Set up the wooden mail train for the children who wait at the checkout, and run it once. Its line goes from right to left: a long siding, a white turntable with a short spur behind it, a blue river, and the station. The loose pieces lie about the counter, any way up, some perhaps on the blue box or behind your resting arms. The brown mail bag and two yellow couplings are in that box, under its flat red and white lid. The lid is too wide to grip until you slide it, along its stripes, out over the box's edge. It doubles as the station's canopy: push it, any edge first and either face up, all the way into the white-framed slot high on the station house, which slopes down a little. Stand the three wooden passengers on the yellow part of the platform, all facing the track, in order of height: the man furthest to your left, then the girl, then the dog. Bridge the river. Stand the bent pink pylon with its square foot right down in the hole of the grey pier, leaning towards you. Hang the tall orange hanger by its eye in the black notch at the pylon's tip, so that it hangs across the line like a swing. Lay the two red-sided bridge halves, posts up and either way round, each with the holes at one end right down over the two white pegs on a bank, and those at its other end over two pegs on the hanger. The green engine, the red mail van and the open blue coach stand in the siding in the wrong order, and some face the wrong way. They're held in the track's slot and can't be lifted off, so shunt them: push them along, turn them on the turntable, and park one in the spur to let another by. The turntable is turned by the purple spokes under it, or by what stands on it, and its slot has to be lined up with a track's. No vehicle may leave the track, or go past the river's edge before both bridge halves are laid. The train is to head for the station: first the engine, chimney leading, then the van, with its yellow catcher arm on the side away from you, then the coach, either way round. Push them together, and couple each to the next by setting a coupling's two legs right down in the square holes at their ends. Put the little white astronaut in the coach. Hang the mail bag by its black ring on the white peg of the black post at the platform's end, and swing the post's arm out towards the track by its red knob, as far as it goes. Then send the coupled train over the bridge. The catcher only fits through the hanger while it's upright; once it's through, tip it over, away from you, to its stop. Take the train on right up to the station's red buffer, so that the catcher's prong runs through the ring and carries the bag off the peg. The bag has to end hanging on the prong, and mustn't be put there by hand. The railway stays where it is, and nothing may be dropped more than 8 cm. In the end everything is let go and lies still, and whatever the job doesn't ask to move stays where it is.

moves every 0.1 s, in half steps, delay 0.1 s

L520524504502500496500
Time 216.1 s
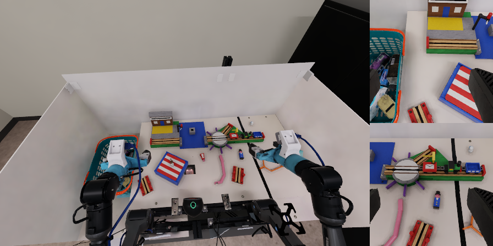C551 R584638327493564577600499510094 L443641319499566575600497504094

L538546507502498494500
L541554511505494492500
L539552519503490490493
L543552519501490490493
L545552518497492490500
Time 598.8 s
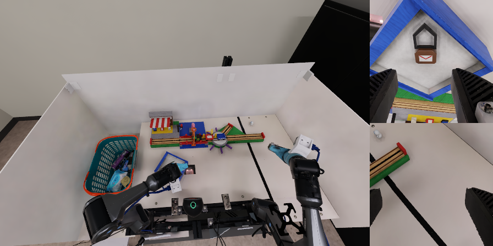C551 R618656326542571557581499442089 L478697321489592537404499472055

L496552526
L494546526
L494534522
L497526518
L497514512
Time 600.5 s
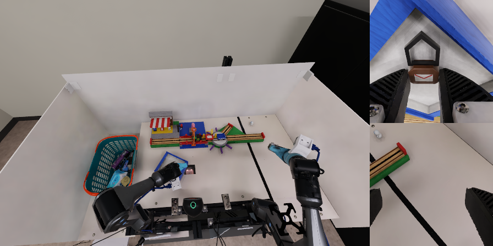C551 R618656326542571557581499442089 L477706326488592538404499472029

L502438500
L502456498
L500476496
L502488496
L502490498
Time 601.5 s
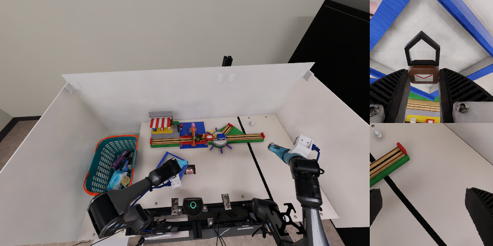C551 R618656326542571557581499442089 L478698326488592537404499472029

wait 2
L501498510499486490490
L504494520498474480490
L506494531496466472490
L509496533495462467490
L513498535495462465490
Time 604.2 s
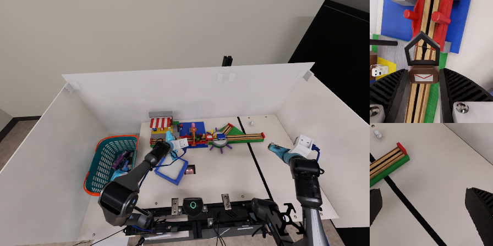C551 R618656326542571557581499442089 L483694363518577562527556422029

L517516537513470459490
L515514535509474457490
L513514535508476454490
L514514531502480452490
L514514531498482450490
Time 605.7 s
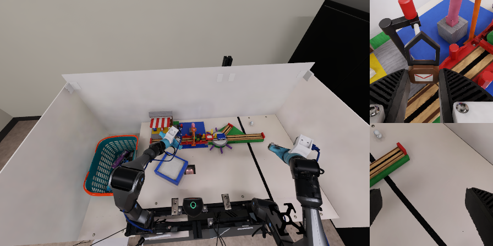C551 R618656326542571557581499442089 L486699379541559570580513442029

L517504507488500475490
L516504501493502483490
L514504497497504492490
L514502495498506494490
L512502497498504494490
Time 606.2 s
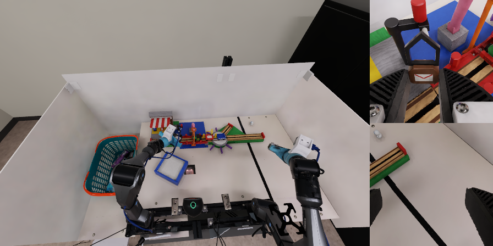C551 R618656326542571557581499442089 L486699380545558568582503443029

L512502497498504496490
L510502497
L504502498
hold
hold
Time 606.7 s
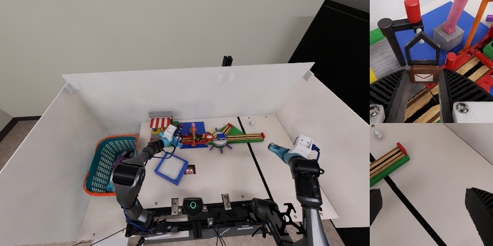C551 R618656326542571557581499442089 L488699380548557567581501442029

hold
hold
L503498510500500498490
L508498521502500496490
L510498525
L510500525
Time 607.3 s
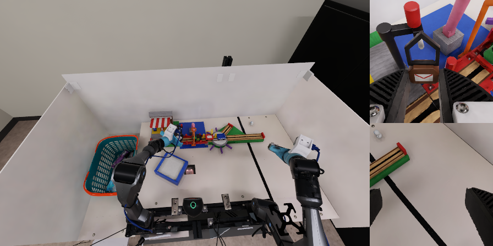C551 R618656326542571557581499442089 L489699382549556567581500441029

L506498523
L505498514
L504500506
hold
L502508498
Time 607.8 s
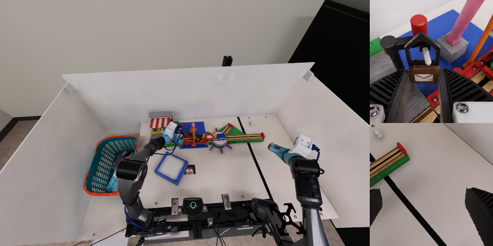C551 R618656326542571557581499442089 L489699386549555567581499442028

L500512496
L500516496
L500520494
L501518492
L501516490
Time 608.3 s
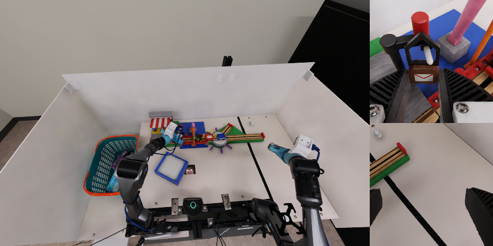C551 R618656326542571557581499442089 L489701386549555568581500442028

L501512490
L501510490
L501510490
L501510490
L500508494
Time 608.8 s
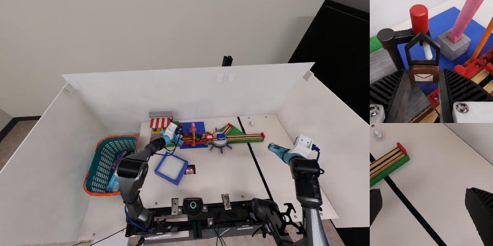C551 R618656326542571557581499442089 L489702385548555568581500442028

L500502496
hold
L500502498500500502521
L500500498500500502521
L500500500500500502514
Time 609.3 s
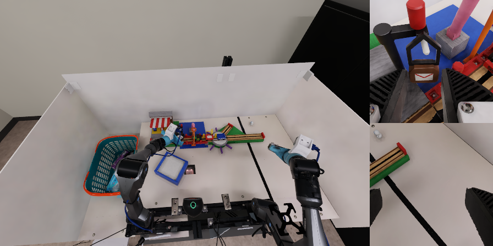C551 R618656326542571557581499442089 L489702385549556567581499442046

hold
hold
hold
hold
L491488491
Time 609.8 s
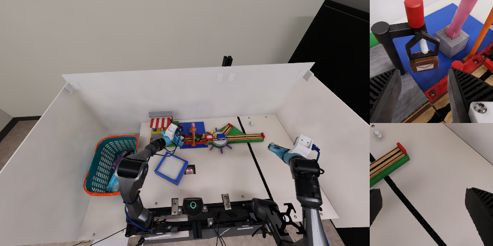C551 R618656326542571557581499442089 L489702385548556567581500441048

L484478479
L471466462
L460460451
L469472465
L485484483
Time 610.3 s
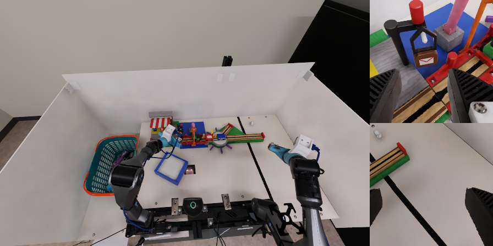C551 R618656326542571557581499442089 L484696378547556568581502442048

L496494494
L500498496
L500498496
L498498498
hold
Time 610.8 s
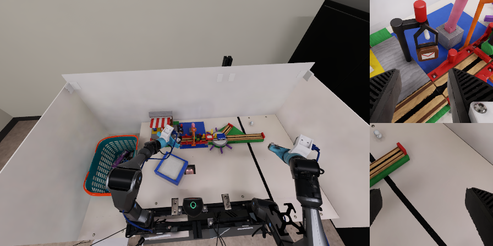C551 R618656326542571557581499442089 L484696377548556567581501441048

hold
hold
hold
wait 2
R475498516502492502500 L489490485504494506506
R447498532502482504500 L478482472507488513506
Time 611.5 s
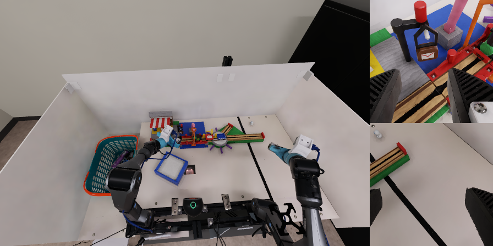C551 R617656327541571558582499443089 L484695376548556567581500442050

R429496541504476506500 L469476465511482517500
R452496526502484502500 L476484478509486515500
R452500528500484502495 L472482474507484517507
R445502536498480502495 L465478463506482521507
R430500543500476504500 L458472453506480525500
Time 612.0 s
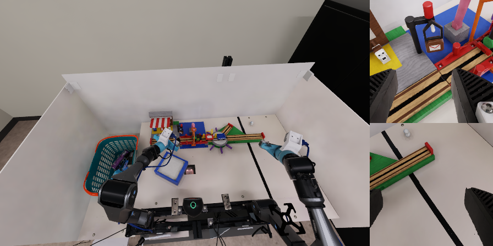C551 R606655333530570565589505455087 L479691371537555575586511450057

R451500530500482502500 L468484467505486518500
R449498534502482502500 L467482463499486516509
R441496541502478504500 L463480455499482514509
R451496536502482502500 L469484463493488509505
R445496538504480504500 L465480461491488509500
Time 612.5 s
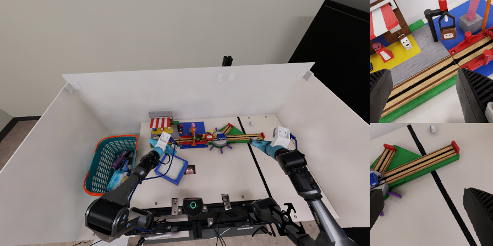C551 R593654340517571569595507469085 L471684362521556580589523461067

R460498527502486502500 L476490472491494509500
R445498534502480504493 L471484458486496505508
R433498541502476504493 L468474449484494501508
R418498548504470506500 L462462443484494499505
R439498535504478504500 L475470462488494497500
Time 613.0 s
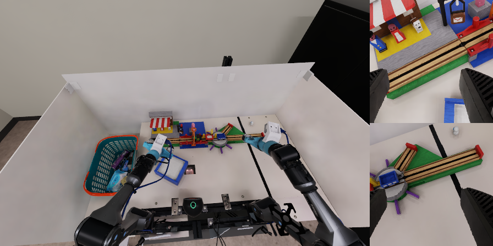C551 R583654346506570571598510481079 L464680352515563576591522465075

R439498537504478504500 L475470462489496493508
R431498541502476504500 L469468455489496487508
R418494548504470504500 L464460445487496485505
R437496535504478504500 L481468462491500487500
R437496535504478504493 L483468461495500484508
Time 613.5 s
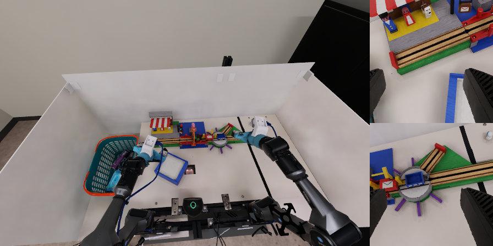C551 R570654354493570571599513496079 L457674343516567572594512468082

R431496539504474504493 L475466456498498480508
R416496546504470506500 L468458445500496476505
R437498533504478504500 L485468463501500482500
R437496533504478504500 L503480482501504490500
R431494539504476506500 L510488497500506496500
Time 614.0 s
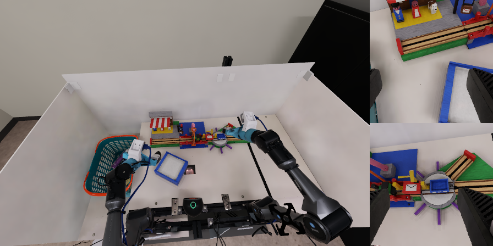C551 R559654360481569570598516510072 L451669335521565573596500473090

R418494546506470506500 L508490501
R437496533504478504500 L508490501
R437496533504478504494 L508490503
R431494539504476506494 L506494502
R418494546506470506500 L504496502
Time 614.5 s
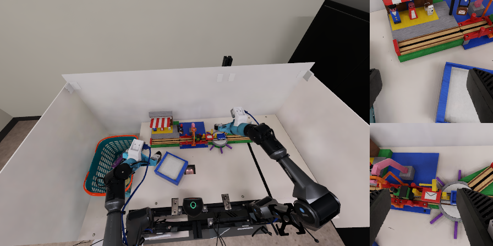C551 R546654368468568566595519526067 L452667335522565573596499472090

R439496531506478506500
R441496533506480504500
R433494537504478506500
R420492546504472506500
R440496529504478506500
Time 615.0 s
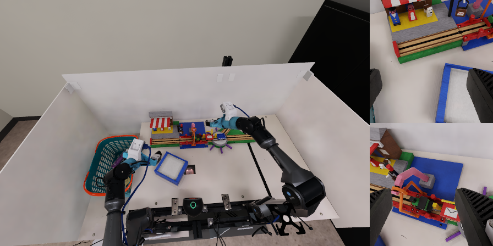C551 R532653376454565561588523542067 L452667335522565573596499471090

R440502525504478504492
R432506529502476502492
R419506538504472502495
R415522531504472498490
R416536523504472494491
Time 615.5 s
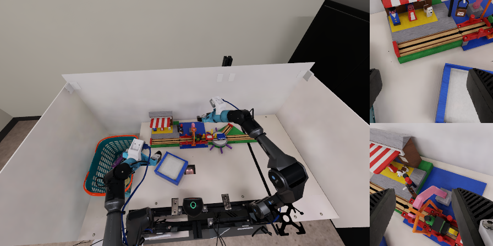C551 R519654383444562554580523556055 L452667335522565573596499471090

R418542520505474490495
R425552514507478487487
R431560509507480483487
R439562507510484481493
R459544509509488485500
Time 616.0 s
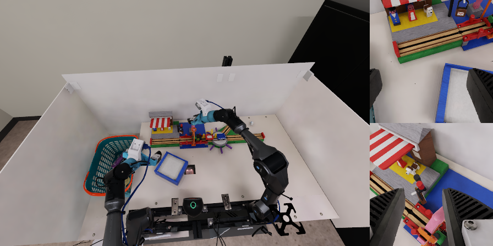C551 R505664386441566547572516567039 L452667335522565573596499471090

R467536509511492489488
R473530510511494489488
R473528510511494489493
R475528506507494491500
R480522504507496492500
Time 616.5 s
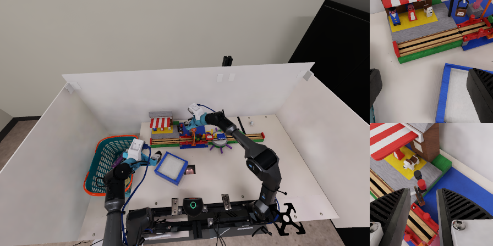C551 R499672386445569547569506572027 L452667335522565573596499471090

R482516505506496494500
R483514507506498496500
R483512507504498496500
R484514505
R484514505504498496500
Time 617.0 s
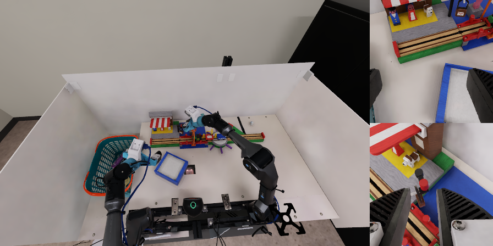C551 R496676387447571547567502574027 L452667335522565573596499471090

R488508503
R492504503
R494498504
R494498504
R494498504
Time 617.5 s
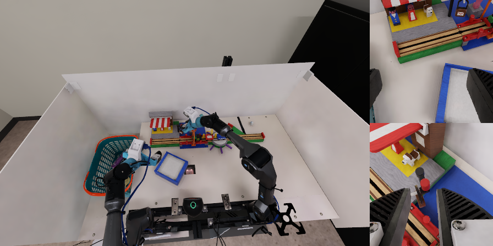C551 R496678387448571547567500575027 L452667335522565573596499471090

R494498504
R494498502
hold
hold
hold
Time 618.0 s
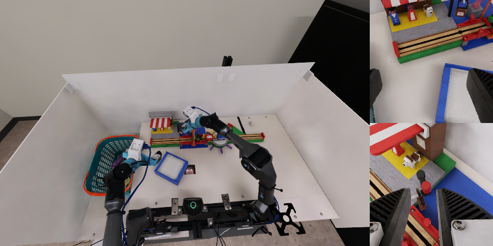C551 R495678387447570547567500575027 L452667335522565573596499471090

hold
R491514511
R480530523
R478534524
R480530519
R483522515
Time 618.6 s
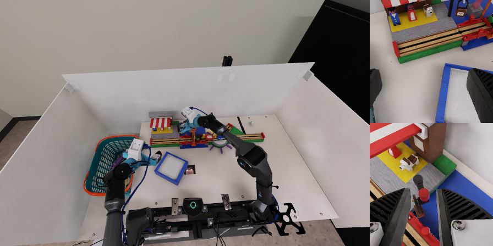C551 R492683390448571547567500575027 L452667335522565573596499471090

R483516513
R486508505
R488504495
R489500489500508500500
R489498487500514502500
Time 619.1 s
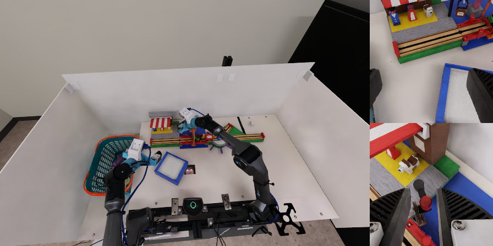C551 R489685391448571548567499574027 L452667335522565573596499471090

R491498485500522502500
R493498485500526502500
R491498485498530502500
R491498485498530502500
R491500485498530500500
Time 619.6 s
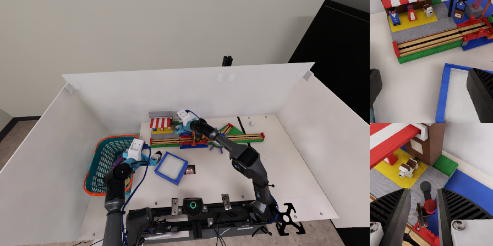C551 R487685390456570556578499562027 L452667335522565573596499471090

R491500487498530500500
R491502489496532500500
R493502491496532500500
R494502494496532498500
R494502496498532498500
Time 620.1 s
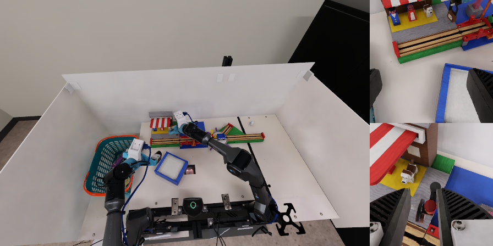C551 R483685388469569565591501542027 L452667335522565573596499471090

R496502496498526498500
R496502496498518498500
R496502494498510498500
R496502494
R497502492
